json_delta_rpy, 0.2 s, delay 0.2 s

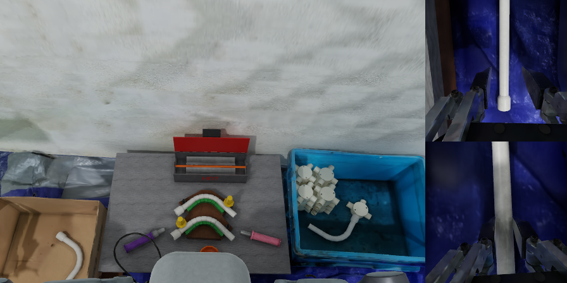R 136 -143 19, 4 43 -90, 100 -3 3, 22. L 137 147 135, 9 -29 -95, -99 3 -11, 39. Camera -16 -6 1555, 49 -2 -87, 0 -100 2

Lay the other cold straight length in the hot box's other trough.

{"right": {"grip": 0.00}, "left": {"position": {"x": 2.1, "y": -7.8, "z": -27.8}, "grip": 0.37}}
